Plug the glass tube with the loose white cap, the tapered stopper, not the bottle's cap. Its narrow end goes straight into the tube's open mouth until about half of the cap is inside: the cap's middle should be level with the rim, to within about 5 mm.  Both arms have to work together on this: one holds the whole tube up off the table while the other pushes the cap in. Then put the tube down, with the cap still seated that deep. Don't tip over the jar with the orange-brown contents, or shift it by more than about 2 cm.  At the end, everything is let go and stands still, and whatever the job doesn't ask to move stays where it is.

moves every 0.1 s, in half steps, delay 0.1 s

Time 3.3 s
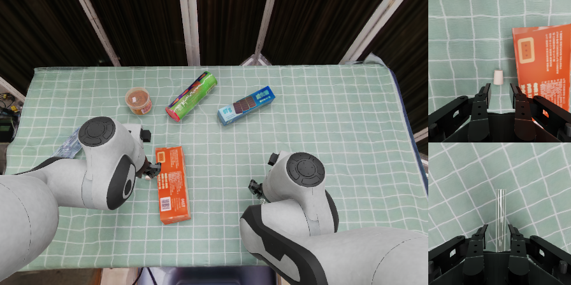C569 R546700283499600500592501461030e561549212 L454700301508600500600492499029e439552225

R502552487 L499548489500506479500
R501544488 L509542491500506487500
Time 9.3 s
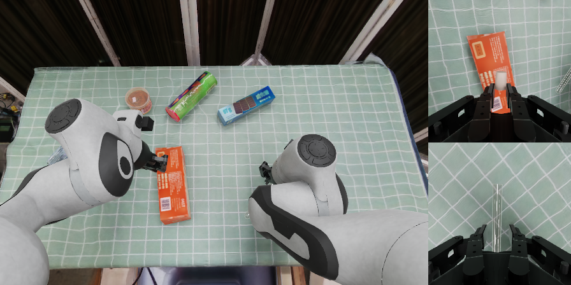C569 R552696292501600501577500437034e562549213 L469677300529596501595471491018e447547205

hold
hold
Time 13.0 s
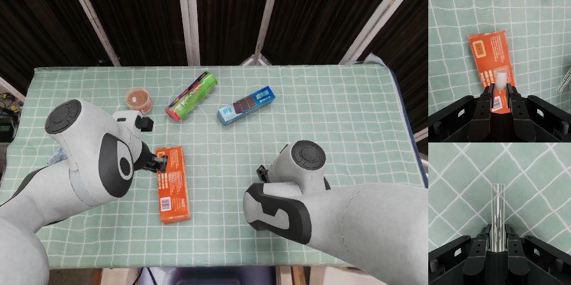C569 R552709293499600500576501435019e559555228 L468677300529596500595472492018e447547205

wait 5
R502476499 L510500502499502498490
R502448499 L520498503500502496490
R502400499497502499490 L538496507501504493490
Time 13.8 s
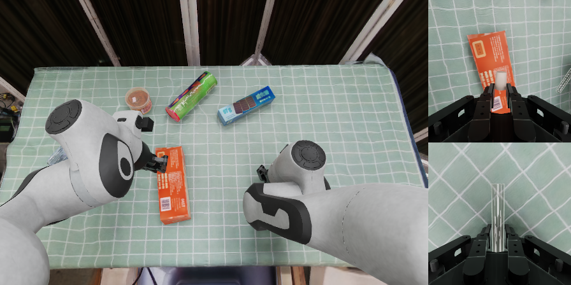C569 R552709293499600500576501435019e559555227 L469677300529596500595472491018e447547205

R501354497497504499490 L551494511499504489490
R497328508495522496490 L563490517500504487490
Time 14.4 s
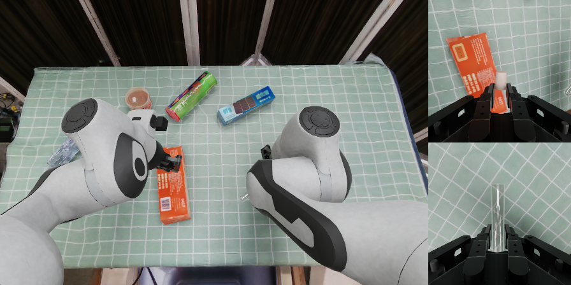C569 R549684299499600496557497418019e562549210 L479675300532595500594468488018e447548205

R484444551473600487490 L571494524496508480490
R483464558469604489490 L573492523498510479490
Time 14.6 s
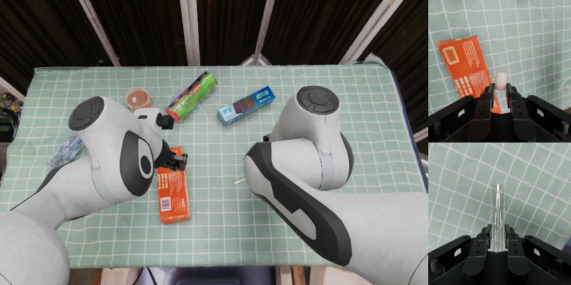C569 R547678303500600492535492407019e562549210 L483675301534594500593466487018e447548206

R482478564468608494490 L573492523498510479490
R476484567468608499490 L572492521498510479490
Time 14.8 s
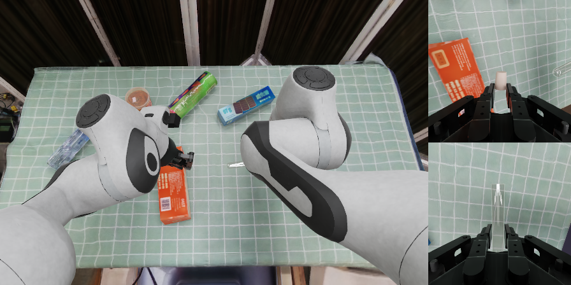C569 R545675307499599486508486401019e561550215 L487674302537593499592463486018e447548208

R477486568468610503490 L572490521498512479490
R477484568470610507490 L572490521495512478490
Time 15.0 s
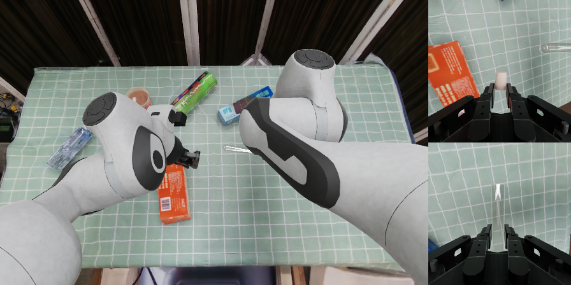C569 R543675312493598480480479404019e560552222 L492674303539592499591461485018e447548210

R478480570472608510490 L573490523495512478490
R477476568473608514490 L573490523495512478490
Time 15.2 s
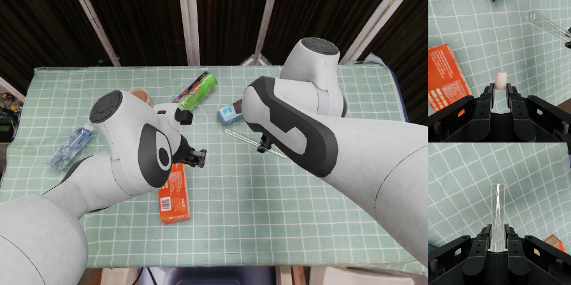C569 R540676319482596477448471419019e560556229 L497673304542591498589458483018e447549212

R476474567475608517490 L573490523497512477490
R474472566479606520490 L574490520497512477490
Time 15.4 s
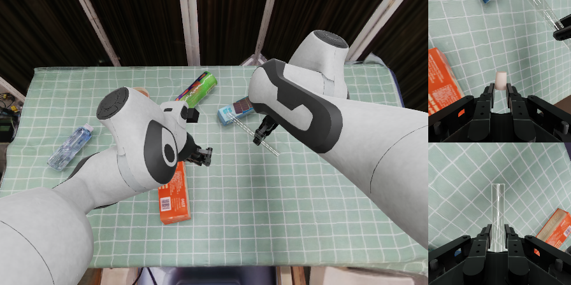C569 R538676323474594479433466434019e560557232 L500673304544590497588456482018e447549213

R473470564483606523490 L574488520495512478490
R472470567487606523490 L574488520495512478490
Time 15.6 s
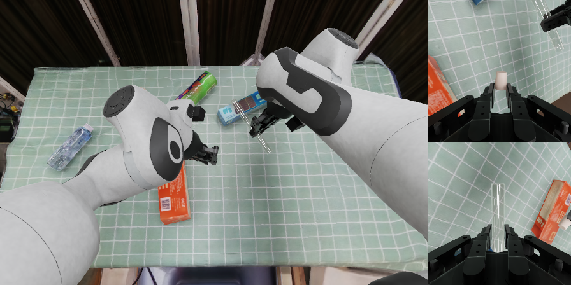C569 R535675330460590484418457463019e561559235 L506672305547588496586453480018e448550216

R473470569492606523490 L574488520495512478490
R477474555495594521490 L567488519495512478490
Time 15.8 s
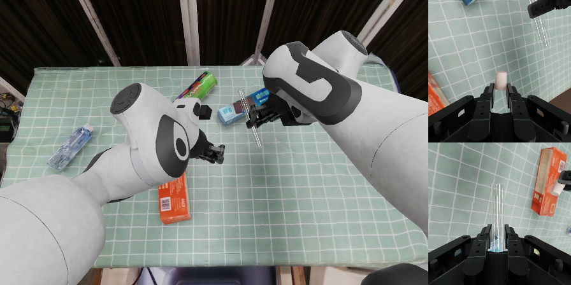C569 R534674334453588492414453482019e561559235 L509672306549587495585451479018e448550217

R481476542499580519490 L559490518496512480490
R483478523500562513490 L548492536497510481490
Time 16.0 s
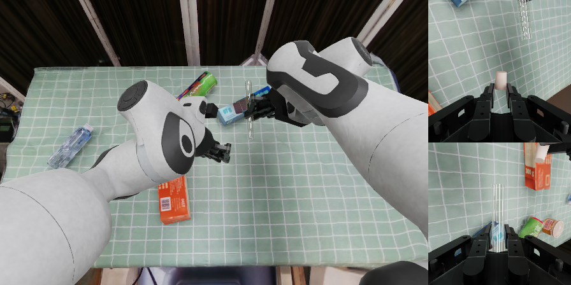C569 R532674340448585504415448505019e561560236 L513671306551586494583449478018e448551219

R484476513501546511490 L540494551497508486490
R486472499501528506490 L535494558497506486490
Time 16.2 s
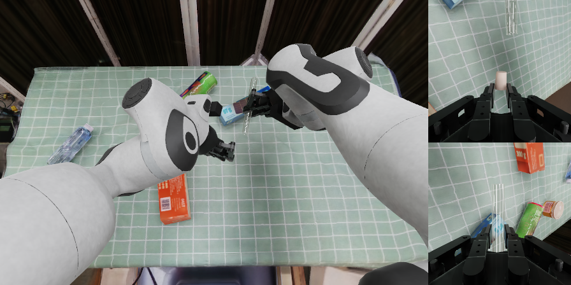C569 R532675344446583513419445519019e561560236 L516671308553585493582447478018e448551222

R489468492502514504490 L528498558496506488490
R493468488 L521500548495506491490
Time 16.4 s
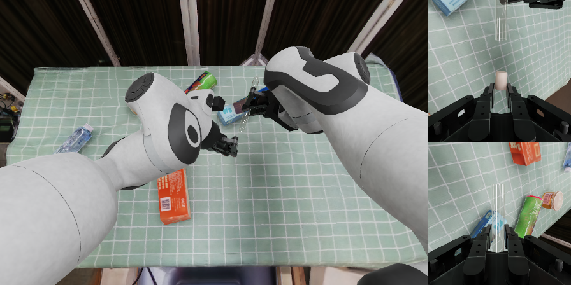C569 R531675345446583516421444525019e560560236 L518670311554584493581446477018e447552224

R494466485 L515502537496506493490
R493466483 L511500526495504494490
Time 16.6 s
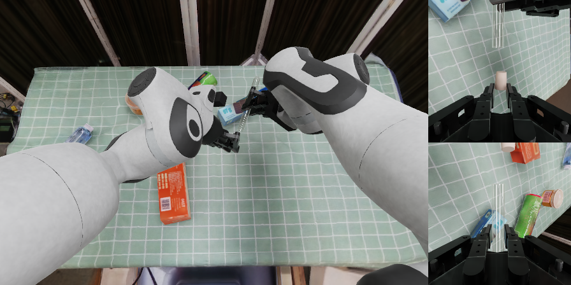C569 R531675345446582517422443526019e560559236 L519670314555583493580445476018e447554227

R493466483 L509500518495504496490
R494470485 L507498514495504496490
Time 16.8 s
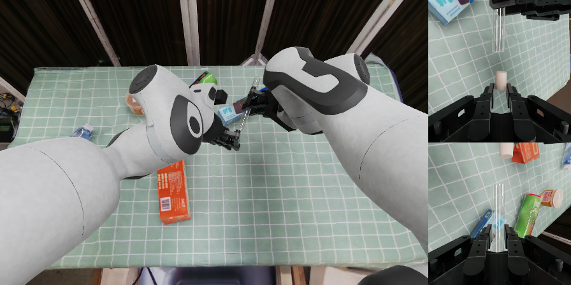C569 R531674345446582517422443526019e560559235 L520671315555583493580445476018e447554229

R496476488 L504498512495502496490
R500488491 L504498512495502496490
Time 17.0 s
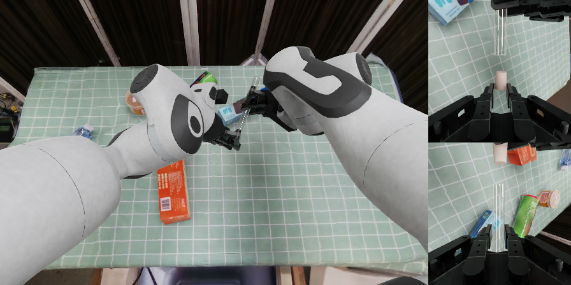C569 R530672344446582518422443526019e560558233 L520671315555583493580445476018e447554229

R503498496 L504498512495502496490
R503506501 L503498510495502496490
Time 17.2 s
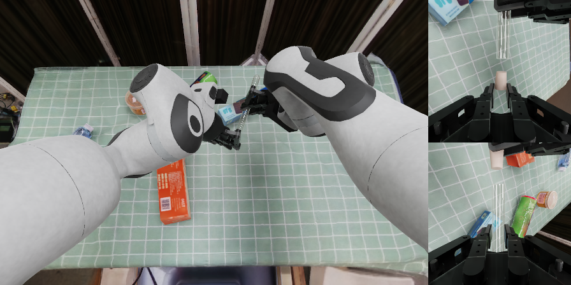C569 R530670343446582518422443525019e560557231 L520670315556583492579444476018e447554229

R502508504 L504500507
R500506504 L503500505
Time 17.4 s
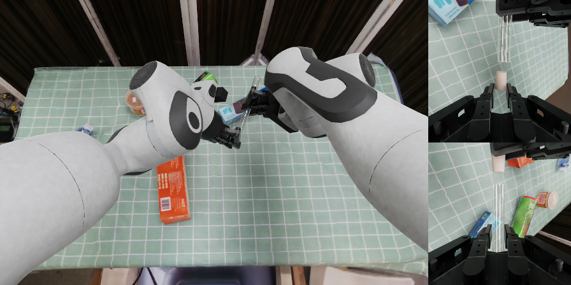C569 R530670342446582518422443526019e560557231 L520670316556582491579443476018e447555230

R498504505
R498504505
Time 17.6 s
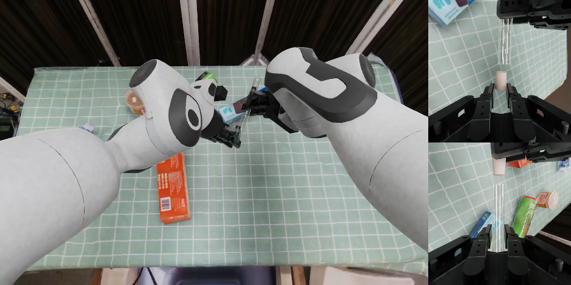C569 R530670342446582518422443526019e560557231 L520670317557582491578443477018e446555231

R498504505
R499504507
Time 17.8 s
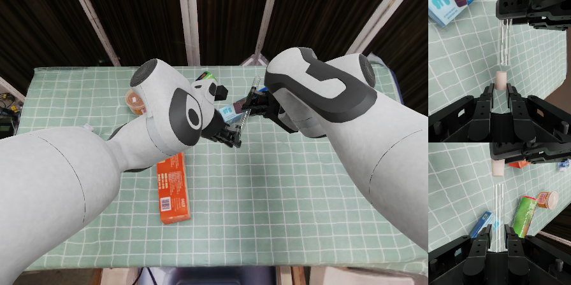C569 R530670342446582518422443526019e560557231 L521670317557582490578442477018e446555232

R499504507
R499502507 L496498497
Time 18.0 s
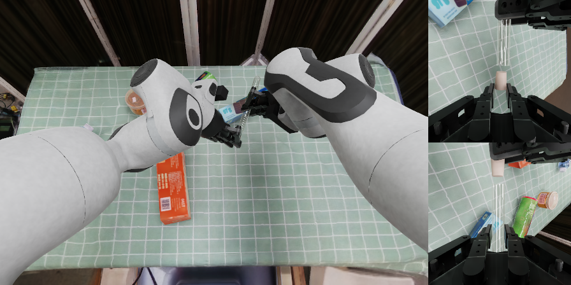C569 R530671342446582518422443526019e560557231 L521670317557582490578442477018e446555232

R499502507 L496498497
R499500507 L496498497
